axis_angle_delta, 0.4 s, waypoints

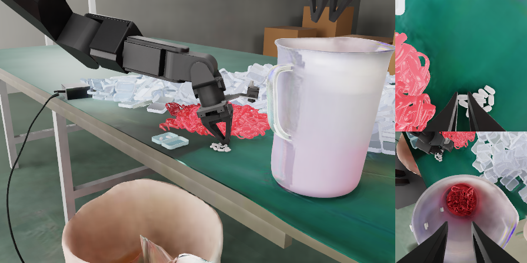R 451 -318 300, 9 24 -97, 94 -34 0, 33. L 440 -97 14, 20 -24 -95, -77 -64 0, 13. Camera -161 -726 337, 60 73 -33, 77 -63 1

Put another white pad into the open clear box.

right position: 0.0 0.0 0.0; gripper: 3.4
left position: -1.3 1.7 3.0; rotation: -0.50 -0.54 0.68 2.4; gripper: 0.8
